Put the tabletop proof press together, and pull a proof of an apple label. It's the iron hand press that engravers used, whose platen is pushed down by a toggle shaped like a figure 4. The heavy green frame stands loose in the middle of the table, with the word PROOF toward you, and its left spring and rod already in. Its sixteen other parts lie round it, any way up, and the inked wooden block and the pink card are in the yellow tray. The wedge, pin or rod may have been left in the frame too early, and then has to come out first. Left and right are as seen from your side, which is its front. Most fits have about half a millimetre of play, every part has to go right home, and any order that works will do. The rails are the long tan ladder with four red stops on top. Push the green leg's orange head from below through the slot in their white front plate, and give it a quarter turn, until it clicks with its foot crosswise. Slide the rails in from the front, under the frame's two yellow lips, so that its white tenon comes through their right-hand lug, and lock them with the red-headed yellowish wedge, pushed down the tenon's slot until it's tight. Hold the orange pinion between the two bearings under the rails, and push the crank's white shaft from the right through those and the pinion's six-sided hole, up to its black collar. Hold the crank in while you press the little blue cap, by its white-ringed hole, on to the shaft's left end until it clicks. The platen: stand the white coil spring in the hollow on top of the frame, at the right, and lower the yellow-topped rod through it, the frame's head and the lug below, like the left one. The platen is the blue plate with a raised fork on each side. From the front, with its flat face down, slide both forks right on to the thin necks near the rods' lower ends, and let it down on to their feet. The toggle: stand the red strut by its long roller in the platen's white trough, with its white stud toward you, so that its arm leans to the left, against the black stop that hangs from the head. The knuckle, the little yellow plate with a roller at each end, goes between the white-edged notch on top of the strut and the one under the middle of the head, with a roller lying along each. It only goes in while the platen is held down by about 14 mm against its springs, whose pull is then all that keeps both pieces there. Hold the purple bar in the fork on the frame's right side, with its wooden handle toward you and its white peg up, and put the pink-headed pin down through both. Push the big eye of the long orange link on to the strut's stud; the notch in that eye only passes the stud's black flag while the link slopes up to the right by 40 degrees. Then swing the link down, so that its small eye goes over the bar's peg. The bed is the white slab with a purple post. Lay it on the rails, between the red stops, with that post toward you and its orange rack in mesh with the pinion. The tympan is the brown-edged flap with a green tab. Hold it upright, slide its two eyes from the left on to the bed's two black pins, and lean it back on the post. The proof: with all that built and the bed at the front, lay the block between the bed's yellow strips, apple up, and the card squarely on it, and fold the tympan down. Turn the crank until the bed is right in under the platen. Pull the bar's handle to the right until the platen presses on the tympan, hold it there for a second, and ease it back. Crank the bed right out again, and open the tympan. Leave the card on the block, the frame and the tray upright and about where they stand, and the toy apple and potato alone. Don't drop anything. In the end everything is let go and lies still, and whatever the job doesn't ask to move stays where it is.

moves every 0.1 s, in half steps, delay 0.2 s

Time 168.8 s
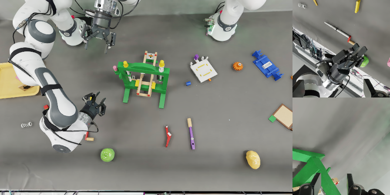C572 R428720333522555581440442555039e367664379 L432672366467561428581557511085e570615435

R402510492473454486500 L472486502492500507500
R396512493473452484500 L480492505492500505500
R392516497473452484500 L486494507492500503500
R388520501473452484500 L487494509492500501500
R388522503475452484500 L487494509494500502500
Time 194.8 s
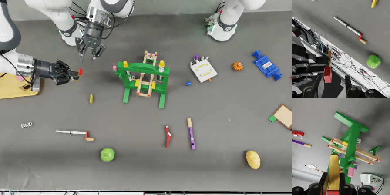C572 R411682345576564509474518595018e357595450 L421675356464556425578562509033e560626431

R508522499
R508524499
R506522498
R506516496
R508510497
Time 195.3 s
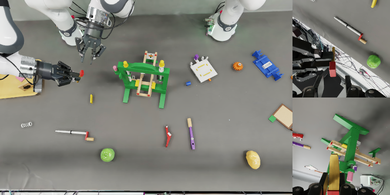C572 R411686345576564508474519595018e357595449 L421675356464556425578562509033e560626431

R508506497
R508504497
R508504497
R506504498
R504504500
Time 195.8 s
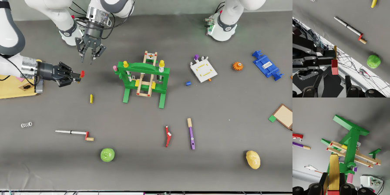C572 R412687344577564508474519595018e357595448 L421675356464556425578562509033e560626431

hold
hold
hold
hold
hold
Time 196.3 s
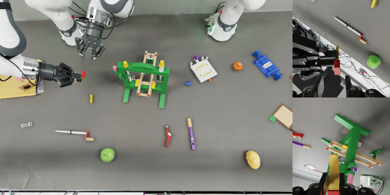C572 R413688344577563508473520594018e358595447 L421675356464556425578562509033e560626431

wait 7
L496506494
L493512486
L486526471500500502500
L481534459
L480530461
L481528459
L480520463
L482514467498500504500
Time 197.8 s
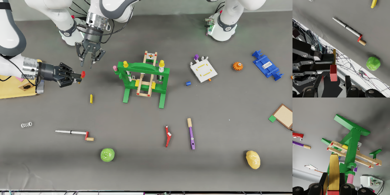C572 R412688344577563508474520594018e358595447 L420680353465556425578562510033e558630429

L484510471
L487506477
L489504479
L489504479
L489504479
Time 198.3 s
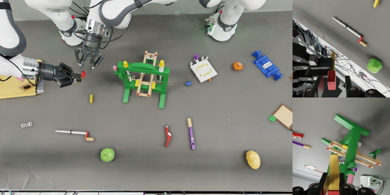C572 R412688344577563508474520594018e358595447 L418684348464556425577563510033e555636427

L489506479
L491506481
L493504484
L493502488
L495500490
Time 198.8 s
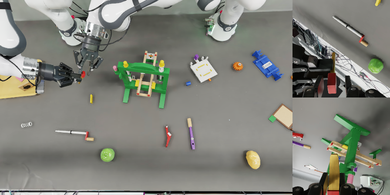C572 R412688344577563508474520594018e358595447 L416685346464556425577563510033e554639427

L497498492
L496498494
L498498496
L498500496
hold
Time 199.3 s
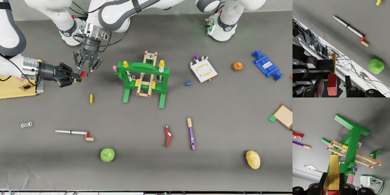C572 R412688344577563508474520594018e358595447 L416685345464555425577563509033e554640426

hold
hold
hold
L500498502500500500466
L500498502500500500466
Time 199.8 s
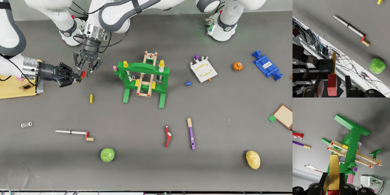C572 R412688344577563508474520594018e358595448 L416685344464555425577563509033e553641426

L500500502500500500467
L502500502500500500483
L502502500500500500487
L502502500500500500487
L502502500500500500487
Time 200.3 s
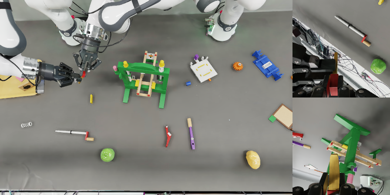C572 R413688344577563508473520594018e358595448 L415685344463555425577564508013e553641426

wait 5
L504502500
L504502500
L504502500
L504502500
L504502500
L504502500
L504502500
L504502500
L504502500
L504500500
L504500500
L504500500
hold
R498498498
R498498496
R498498496
R498498496
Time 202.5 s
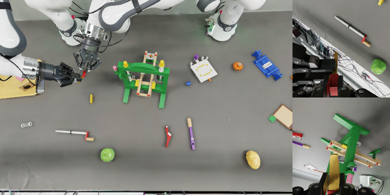C572 R413688345577563509473520594018e358595448 L415685345463555425577564508013e554640426

R498498496500502500514
R498498496500502500514
R498498496500502500514
R498500496500500500506
R504504500 L496488500
R508508503 L494482502
